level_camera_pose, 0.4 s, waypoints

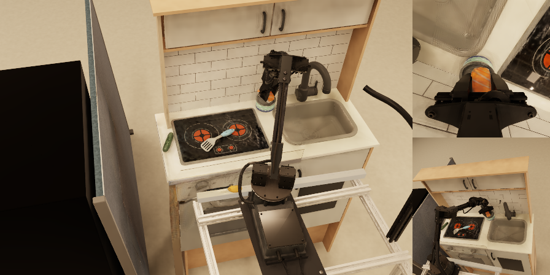R 202 915 1054, -10 98 16, -78 2 -62, 31. Camera 980, 0 73 69, 100 0 0
R551729513490598516422502438031

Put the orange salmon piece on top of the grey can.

R551732515490598515422502438000
